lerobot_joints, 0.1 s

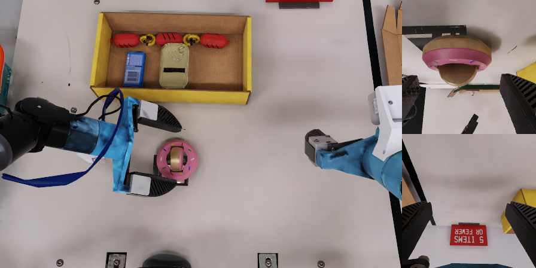R joints 4 60 -43 0 45 1, 273 -266 287, 54 4 -84, -7 100 0, 95. L joints -14 104 -49 -69 55 -51, 261 30 196, -4 -78 -62, 100 -5 -1, 92. Camera 122 -29 834, 27 1 -96, 0 -100 -1
{"right_j1.pos": 3.6, "right_j2.pos": 60.5, "right_j3.pos": -42.8, "right_j4.pos": 0.0, "right_j5.pos": 44.6, "right_j6.pos": 0.5, "right_grip.pos": 99, "left_j1.pos": -14.0, "left_j2.pos": 103.7, "left_j3.pos": -48.9, "left_j4.pos": -69.3, "left_j5.pos": 55.3, "left_j6.pos": -50.6, "left_grip.pos": 96}

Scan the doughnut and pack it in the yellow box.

{"right_j1.pos": 3.7, "right_j2.pos": 60.6, "right_j3.pos": -43.1, "right_j4.pos": -0.1, "right_j5.pos": 44.4, "right_j6.pos": 0.8, "right_grip.pos": 100, "left_j1.pos": -17.6, "left_j2.pos": 100.6, "left_j3.pos": -55.0, "left_j4.pos": -57.8, "left_j5.pos": 56.1, "left_j6.pos": -50.3, "left_grip.pos": 100}
